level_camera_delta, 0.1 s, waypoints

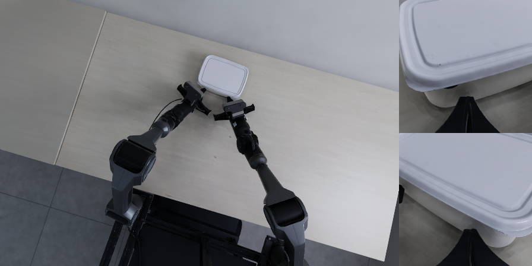R 120 854 205, -21 53 82, 97 0 25, 0. L 16 857 243, 57 51 64, 75 -1 -66, 0. Camera 880, 0 100 8, 100 0 0

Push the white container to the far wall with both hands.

R532500579504502501500 L524502571505499496500
